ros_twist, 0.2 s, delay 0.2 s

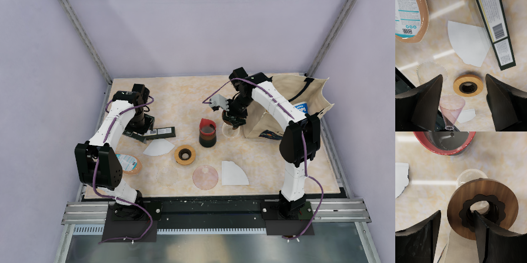R 348 -109 150, -1 40 -92, 100 1 -1, 49. L 287 269 146, 9 21 -97, 95 -32 1, 64. Camera -172 16 942, 51 4 -86, 0 -100 -4

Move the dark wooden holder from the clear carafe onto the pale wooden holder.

right_twist: {linear: {x: 0.001, y: 0.005, z: -0.005}, angular: {x: 0.01, y: 0.04, z: 0.00}}
right_gripper: {position: 0.039}
left_twist: {linear: {x: 0.000, y: 0.000, z: 0.000}, angular: {x: 0.00, y: 0.00, z: 0.00}}
left_gripper: {position: 0.064}
